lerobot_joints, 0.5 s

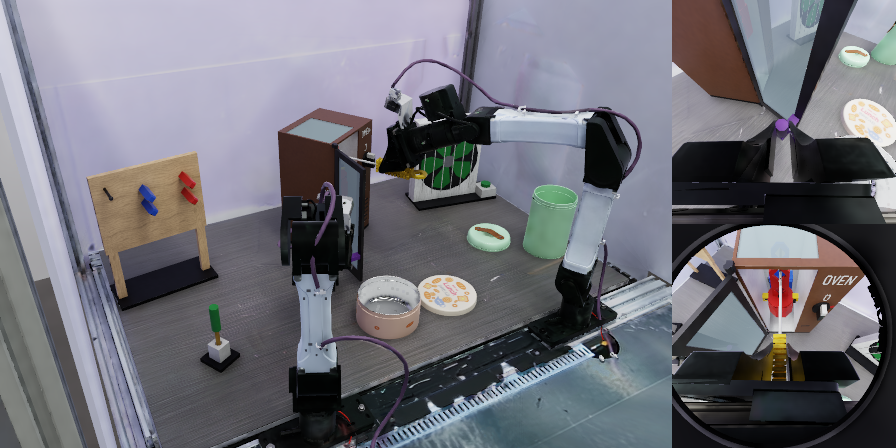R joints 29 89 79 -17 -2 -1, 404 -74 260, 76 47 -45, 52 -85 0, 19. L joints -27 91 29 49 21 4, 343 67 110, 65 -74 -20, -75 -66 1, 16. Camera -624 606 853, 75 -40 -52, -47 -88 0
{"right_j1.pos": 28.9, "right_j2.pos": 88.7, "right_j3.pos": 79.0, "right_j4.pos": -17.0, "right_j5.pos": -2.3, "right_j6.pos": -0.9, "right_grip.pos": 22, "left_j1.pos": -27.0, "left_j2.pos": 90.6, "left_j3.pos": 29.4, "left_j4.pos": 48.7, "left_j5.pos": 21.4, "left_j6.pos": 4.5, "left_grip.pos": 18}

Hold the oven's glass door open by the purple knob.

{"right_j1.pos": 29.5, "right_j2.pos": 90.8, "right_j3.pos": 84.4, "right_j4.pos": -21.3, "right_j5.pos": -1.8, "right_j6.pos": -0.7, "right_grip.pos": 0, "left_j1.pos": -27.2, "left_j2.pos": 90.6, "left_j3.pos": 29.5, "left_j4.pos": 48.1, "left_j5.pos": 21.5, "left_j6.pos": 4.5, "left_grip.pos": 0}
